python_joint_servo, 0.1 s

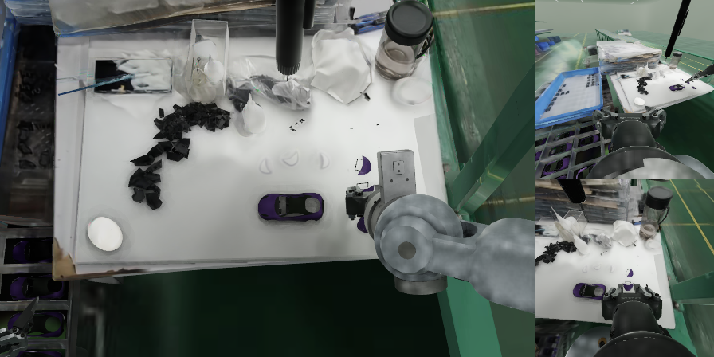R joints 1 43 -74 111 117 -12 59, 476 -147 20, 49 4 -87, 10 -100 1, 31. L joints 128 -71 -74 -135 -28 31 30, 305 346 139, 78 -21 -59, -26 -97 0, 102. Camera 155 3 991, 33 0 -94, 0 -100 0
right.servo_j([0.026, 0.759, -1.283, 1.931, 2.037, -0.205, 1.031])
right.gripper.move(0.031)
left.servo_j([2.228, -1.232, -1.287, -2.357, -0.488, 0.549, 0.530])
left.gripper.move(0.102)

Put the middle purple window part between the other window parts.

right.servo_j([0.015, 0.760, -1.289, 1.921, 2.027, -0.196, 1.024])
right.gripper.move(0.026)
